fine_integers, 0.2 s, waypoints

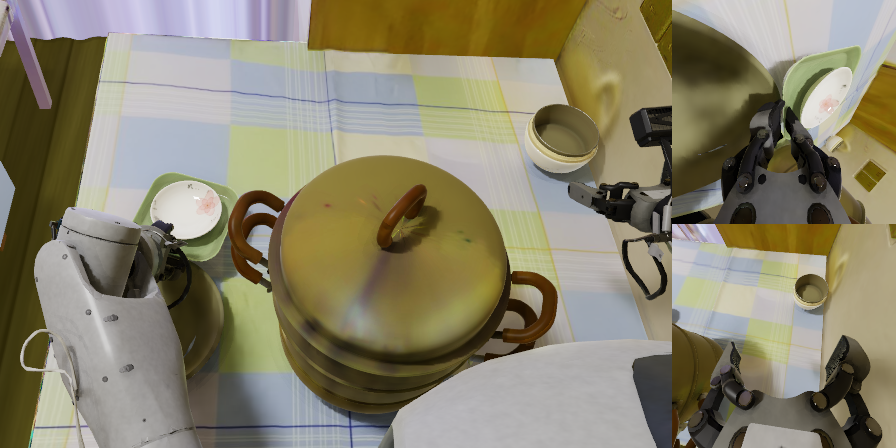R 464 -250 227, 83 10 -55, 13 -99 1, 121. L 464 326 57, 53 -18 -83, 78 -27 56, 1. Camera -4 200 852, 54 -12 -83, -7 -99 10
46359,-25046,22672,-27145,-1789,-14598,12060,46357,32556,5731,21379,15220,4692,100

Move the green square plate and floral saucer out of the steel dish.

46359,-25046,22672,-27145,-1789,-14598,12060,48632,31571,5816,21279,15221,4600,0
